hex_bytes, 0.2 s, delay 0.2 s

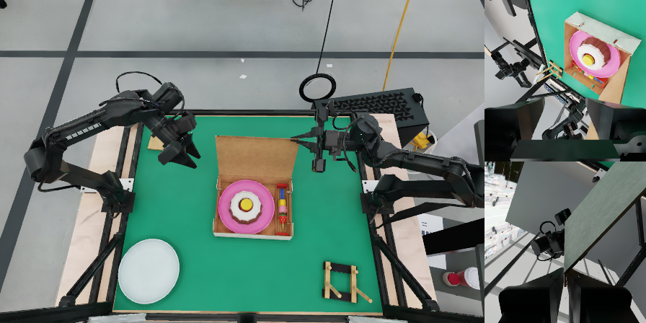R 147 735 395, -100 0 5, -5 43 -90, 2. L -142 744 332, 65 57 -50, 3 64 77, 57. Camera 1012, -1 91 40, 100 1 0

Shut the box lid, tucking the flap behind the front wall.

7BD8548017F67F170DFCC80080080080080080047A
